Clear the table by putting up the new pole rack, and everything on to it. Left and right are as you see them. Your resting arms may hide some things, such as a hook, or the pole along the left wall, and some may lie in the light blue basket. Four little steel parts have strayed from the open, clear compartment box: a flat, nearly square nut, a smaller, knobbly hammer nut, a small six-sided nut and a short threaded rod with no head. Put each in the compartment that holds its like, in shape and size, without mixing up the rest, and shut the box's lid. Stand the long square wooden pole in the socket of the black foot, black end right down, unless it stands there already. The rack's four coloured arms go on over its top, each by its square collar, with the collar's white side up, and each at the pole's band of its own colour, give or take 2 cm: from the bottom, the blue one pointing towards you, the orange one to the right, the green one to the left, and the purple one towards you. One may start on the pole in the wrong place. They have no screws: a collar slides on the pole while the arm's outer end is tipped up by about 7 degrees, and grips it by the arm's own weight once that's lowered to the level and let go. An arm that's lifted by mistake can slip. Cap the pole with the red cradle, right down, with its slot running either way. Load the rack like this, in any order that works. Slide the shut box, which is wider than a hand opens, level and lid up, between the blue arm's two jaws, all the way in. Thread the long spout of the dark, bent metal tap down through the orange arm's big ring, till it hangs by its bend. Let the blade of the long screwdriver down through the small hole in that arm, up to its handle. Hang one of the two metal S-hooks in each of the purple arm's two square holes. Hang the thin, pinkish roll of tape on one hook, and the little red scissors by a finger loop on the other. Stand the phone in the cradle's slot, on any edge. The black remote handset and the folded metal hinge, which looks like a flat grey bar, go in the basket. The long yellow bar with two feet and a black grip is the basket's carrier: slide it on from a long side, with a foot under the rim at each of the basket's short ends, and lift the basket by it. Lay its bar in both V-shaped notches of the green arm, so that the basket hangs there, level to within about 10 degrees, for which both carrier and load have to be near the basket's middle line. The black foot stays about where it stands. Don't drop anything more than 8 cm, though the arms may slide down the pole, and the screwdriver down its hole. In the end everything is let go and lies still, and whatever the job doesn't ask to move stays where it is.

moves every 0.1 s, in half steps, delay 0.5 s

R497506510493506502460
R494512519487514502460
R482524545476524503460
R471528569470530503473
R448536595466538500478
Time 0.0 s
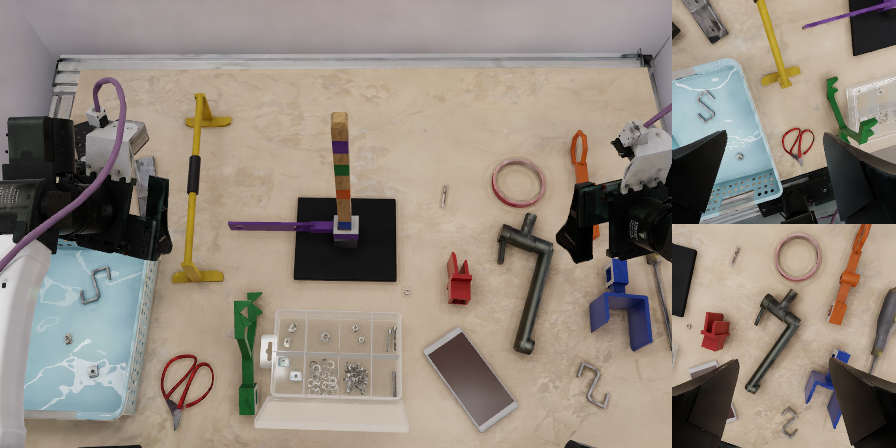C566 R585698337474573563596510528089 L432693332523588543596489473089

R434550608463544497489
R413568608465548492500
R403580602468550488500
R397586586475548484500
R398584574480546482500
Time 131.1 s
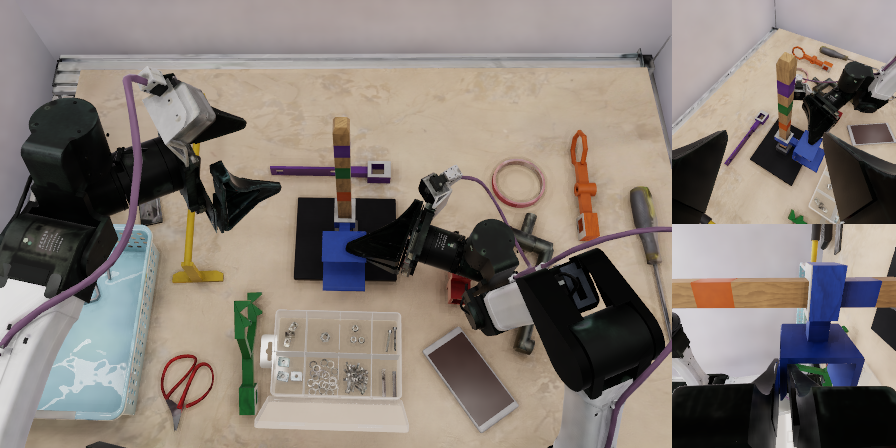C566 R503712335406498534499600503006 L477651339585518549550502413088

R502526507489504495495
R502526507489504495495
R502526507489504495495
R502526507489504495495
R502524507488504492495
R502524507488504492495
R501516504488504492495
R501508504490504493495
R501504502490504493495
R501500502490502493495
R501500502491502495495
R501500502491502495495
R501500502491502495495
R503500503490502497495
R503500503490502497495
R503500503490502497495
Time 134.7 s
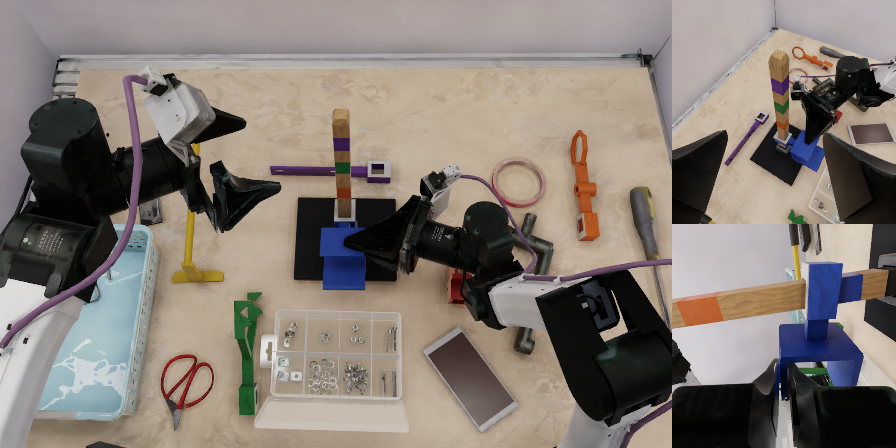C566 R503712337408512536508599487006 L477651339585518549550502413088

R501490496504492514495
R501500496502492513495
R502498494501492511495
R500498494499494510495
R499496496497494510495
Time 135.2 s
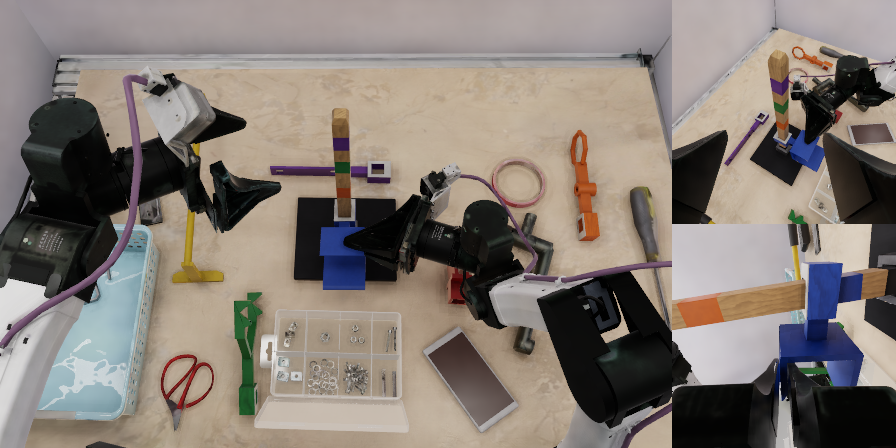C566 R503712337407512536507599487006 L477651339585518549550502413088

R499496496497494510495
R501496496498494508495
R501496496496494507495
R499496496496496507495
R499496496496496505495
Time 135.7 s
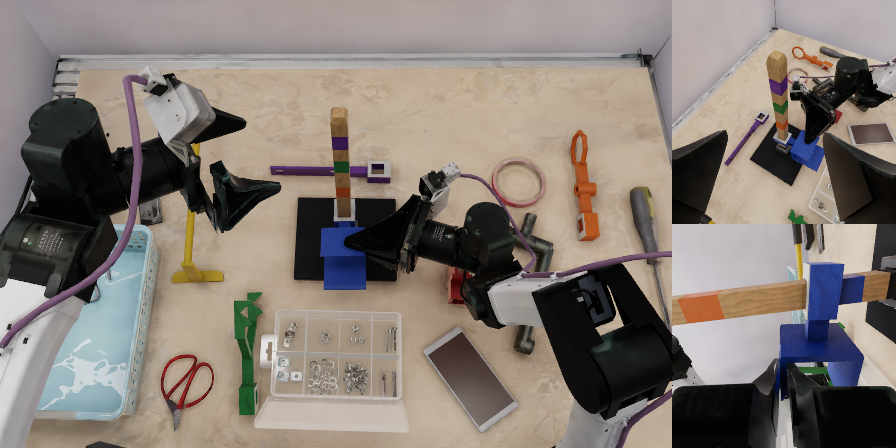C566 R503712337407509535506599489006 L477651339585518549550502413088

R499496496496496505495
R499496498
R499496498
R499496498
hold
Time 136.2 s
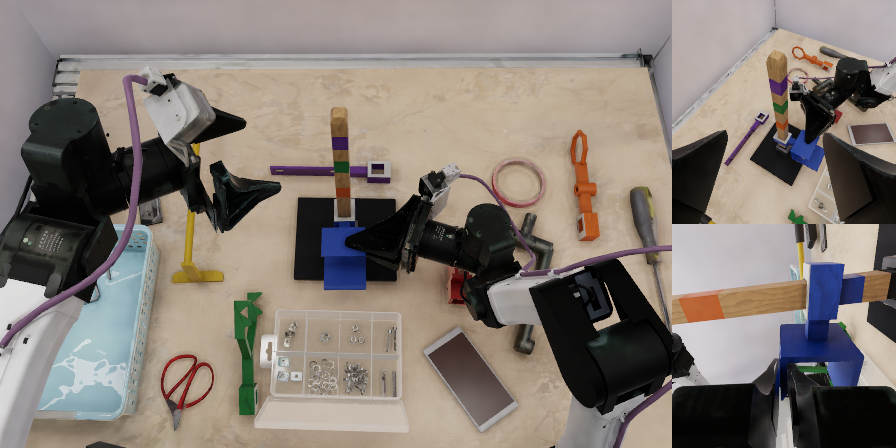C566 R503712337406507534503599488006 L477651339585518549550502413088

R499498498506498500495
R499498498511498499495
R499498496515498500495
R499500496516500501495
R500502494521500500495
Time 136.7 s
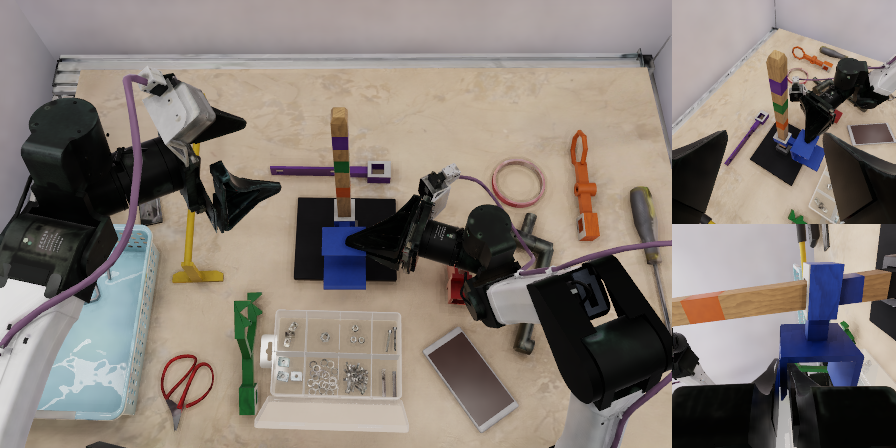C566 R503712337406506534502599487006 L477651339585518549550502413088

R500502494523502501495
R500504494523502501495
R500504492523502501495
R498504491521500500495
R498506493517502499495
R498504493515502498495
R497502495513502498495
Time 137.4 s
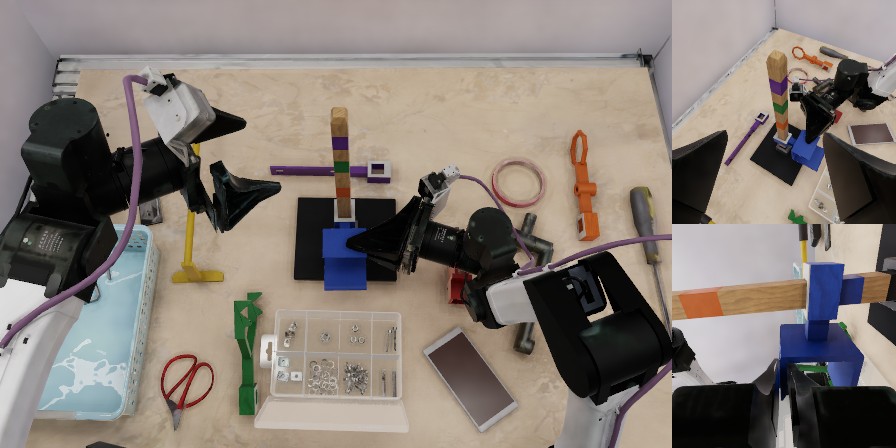C566 R503713337406504534501600493006 L477651339585518549550502413088

R497502495511502497495
R499502496511502497495
R499502498511502497495
R499500498509502498495
R498500499507502498495
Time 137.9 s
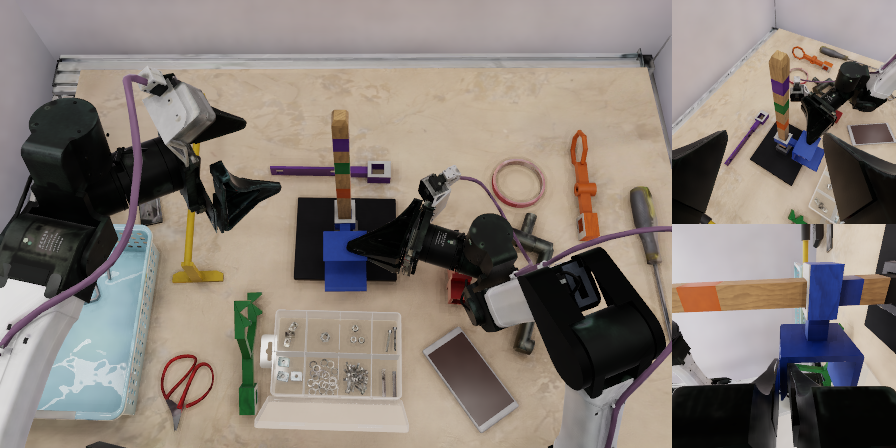C566 R504714336406501533501600497006 L477651339585518549550502413088

R498500499506502500495
hold
hold
hold
R499498502502500501517
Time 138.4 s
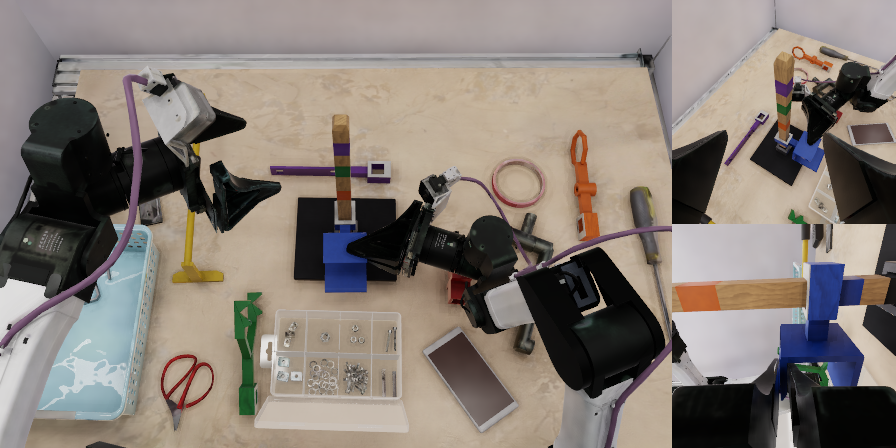C566 R504714336406501534501600500006 L477651339585518549550502413088

R499498502502500501517
R501498502500500500515
R503502503
R503502503492500500500
R503502503492500500500
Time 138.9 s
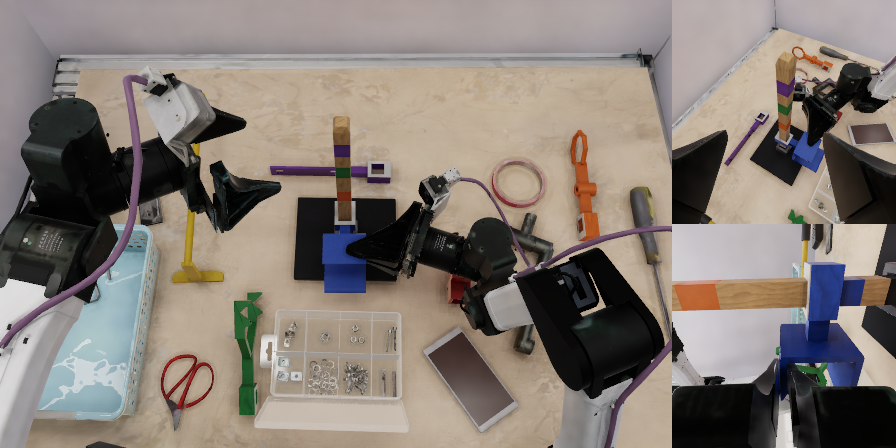C566 R503714335406501534502600502007 L477651339585518549550502413088

R501502502492500500500
R512502495494498500500
R522500488496496501500
R544500478
R566500470
R566496470498496501500
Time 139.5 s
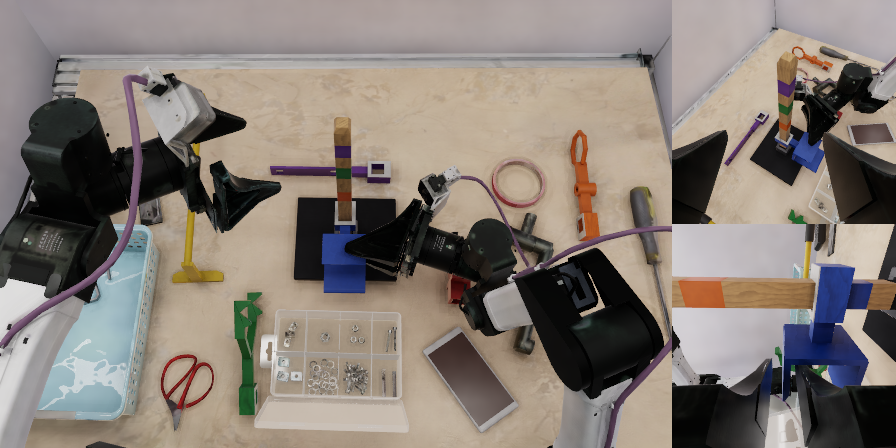C566 R503714335406500534502600505022 L477651339585518549550502413088

R554484472504496501500
R530480476506494502500
R515478479508494502500
R505476483508494502500
R505476485508496502500
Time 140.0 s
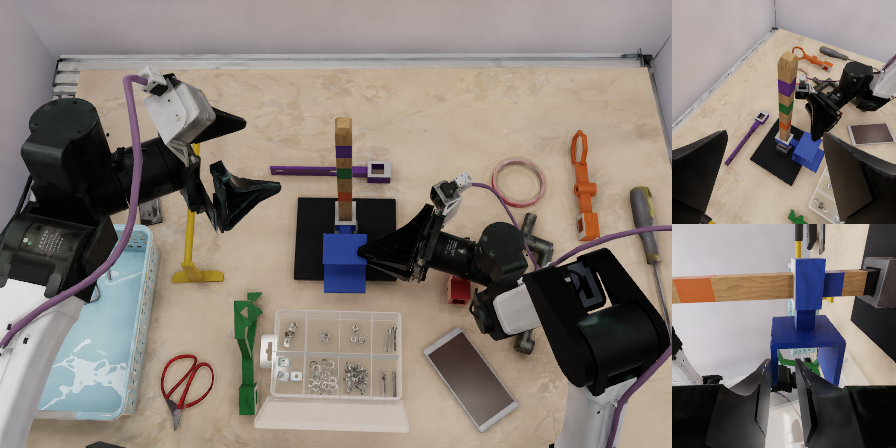C566 R511717334407503536503600500022 L477651339585518549550502413088

R504478487508496502500
R504478487508496502500
R503480490508496502500
R502486494
R503494497
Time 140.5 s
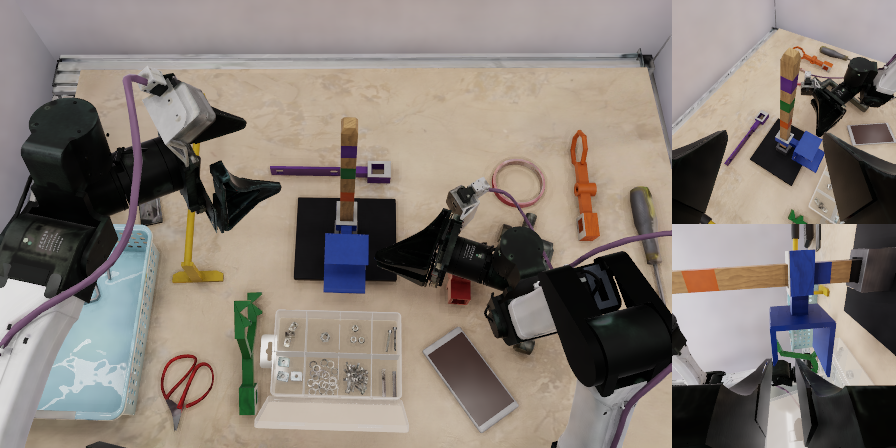C566 R514717333407503535503600499022 L477651339585518549550502413088

hold
hold
hold
hold
hold
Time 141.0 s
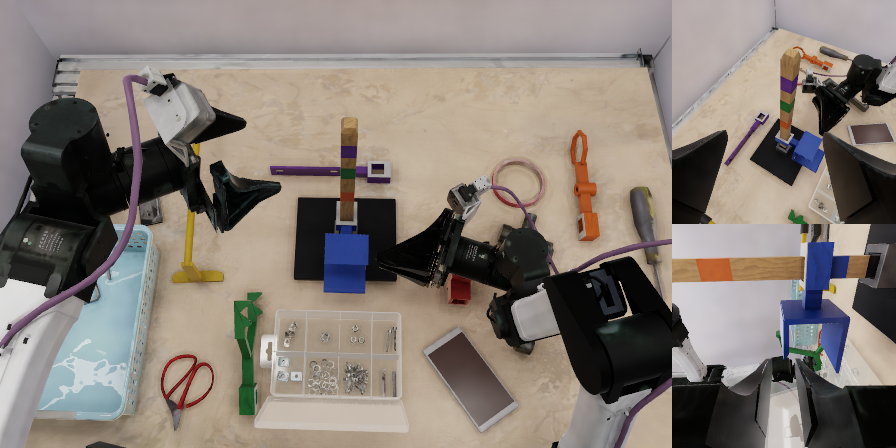C566 R514714331406500533502600503022 L477651339585518549550502413088

R507508512496510493514
R516516524493518483514
R539512530493528469511
R559512539494538457500
R569518548496540451500
R567532554493538448500
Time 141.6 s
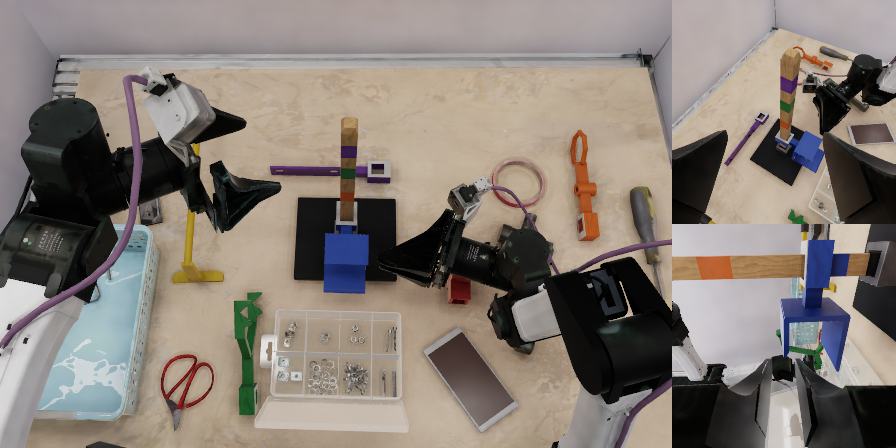C566 R515714331406501533502600502025 L477651339585518549550502413088

R569558550485532445500
R572564547482530442500
R597566567482530428500
R617566589482530413500
R634568611480522406500
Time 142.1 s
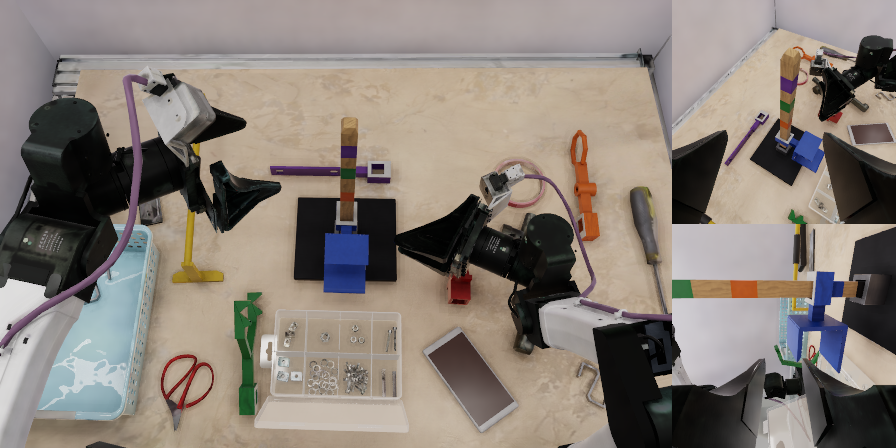C566 R524708337415514551519598506036 L477651339585518549550502413088

R643584610473516402500
R657616576453504400500
R669628542441494399500
R684612505432480400500
R695592477426470405500
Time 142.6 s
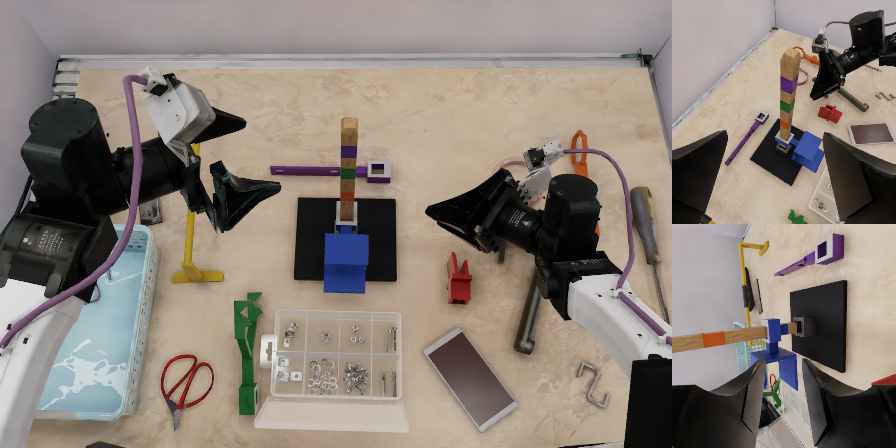C566 R540709354438542566553585497036 L477651339585518549550502413088

R690574444421462414500
R680562420417456423500
R648552404420456440500
R620540405426458455500
R583534416440468470500
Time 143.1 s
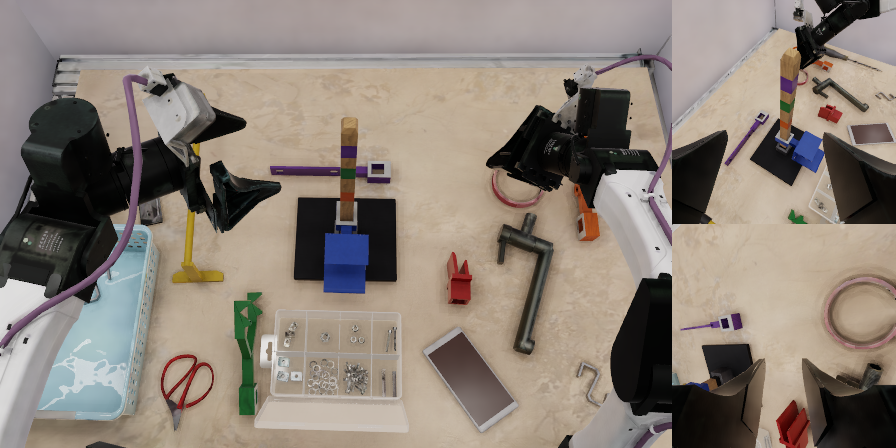C566 R571719374473579556589543483036 L477651339585518549550502413088

R557526436454476480500
R532524449466484488500
R516522461475488493500
R505524468478492496500
R504524472480494498500
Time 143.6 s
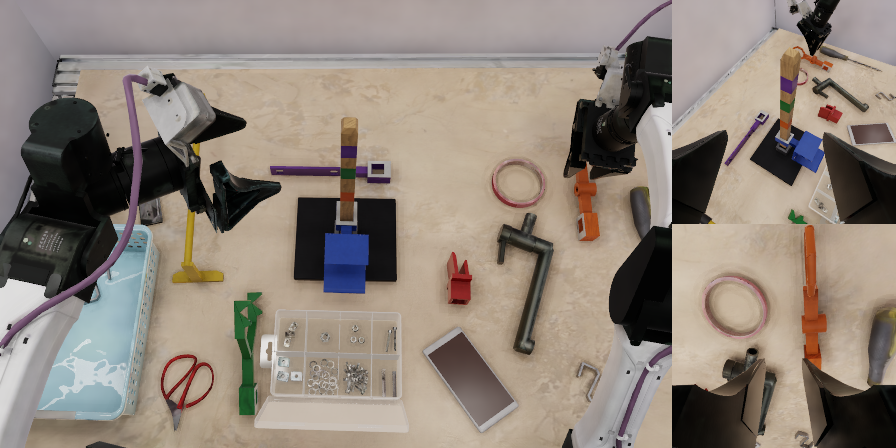C566 R599723370497597526600505493036 L477651339585518549550502413088

R504524474482496499500
R503524476482496499500
R503522482486498498500
R502516486490498499500
R500506492
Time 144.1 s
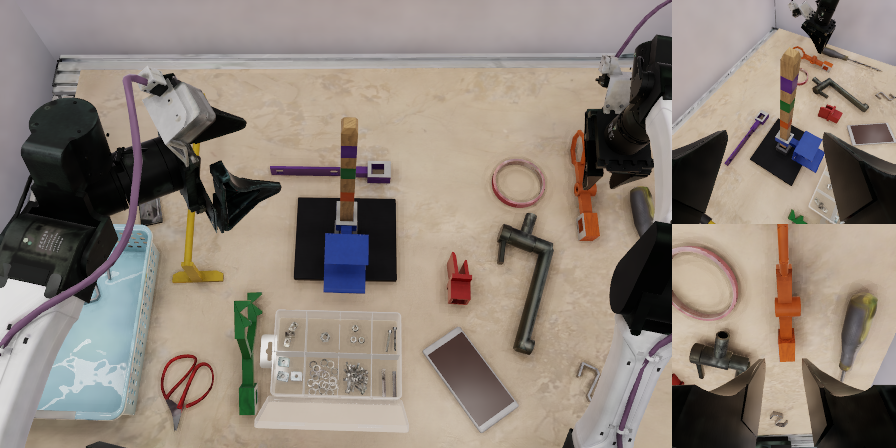C566 R602723366500598519600500498036 L477651339585518549550502413088

hold
hold
hold
R499496502
R499496502
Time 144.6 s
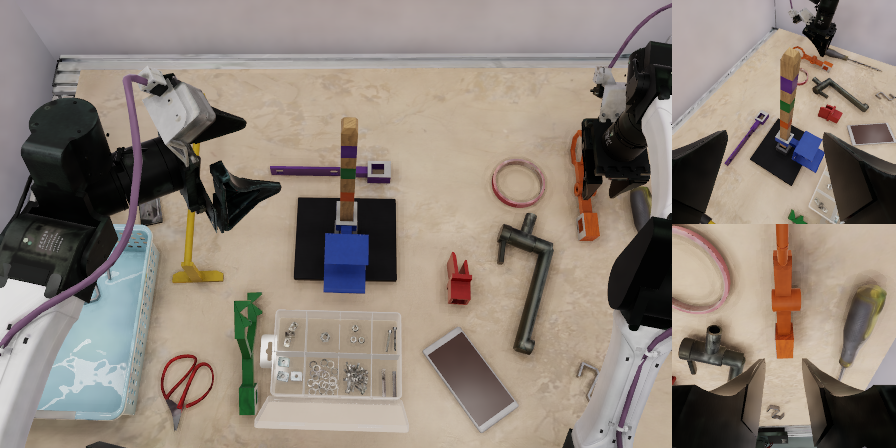C566 R603726363500599511600500500036 L477651339585518549550502413088

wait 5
R500508506
R501518511504500499500
R502532513
R504546514
R502552513
R504554516
R502558513
R503560511
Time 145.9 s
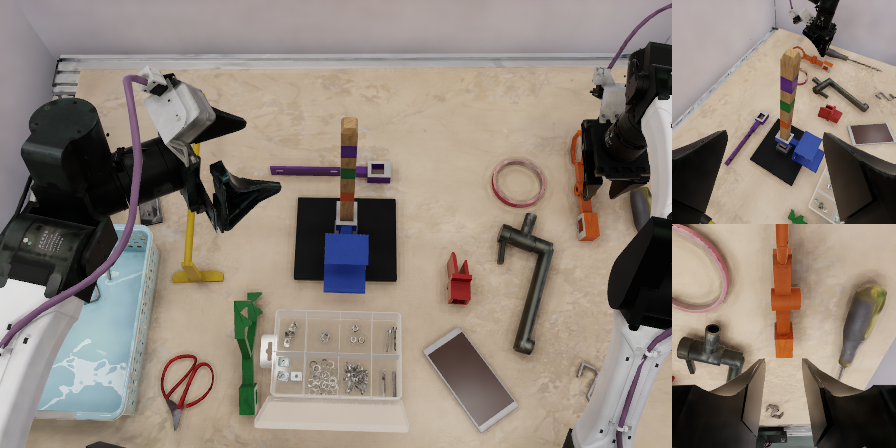C566 R603728364501599511600499500036 L477651339585518549550502413088

R502558509500502500500
R501554504
R501542504
R499536502
R499528502
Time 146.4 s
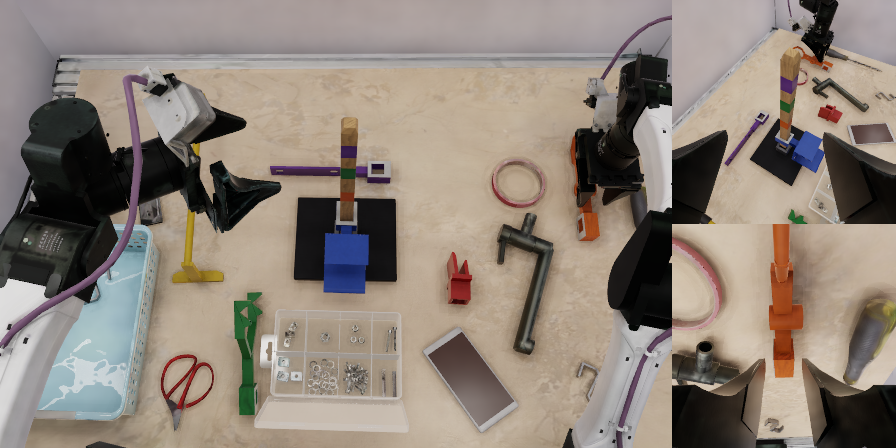C566 R603735364501599512600499500036 L477651339585518549550502413088

R500524500
R500524500
R499524498
R499522498
R499518496
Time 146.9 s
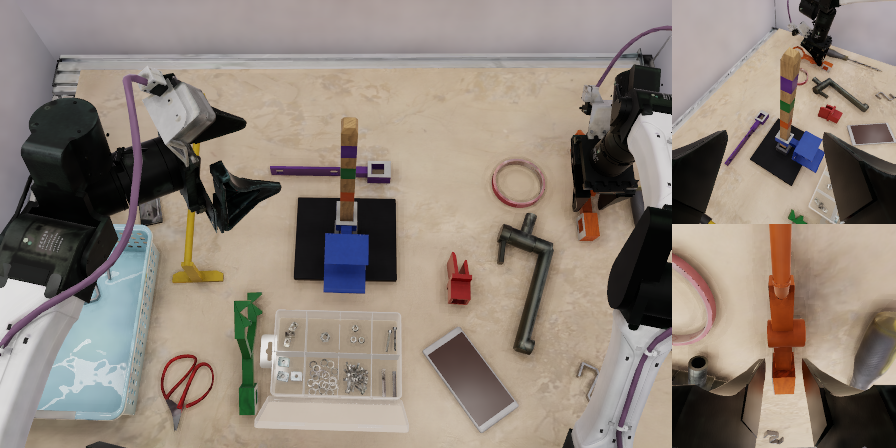C566 R603739365501599513600499500036 L477651339585518549550502413088

R499508498
hold
R499496502
R499496502
R500496500
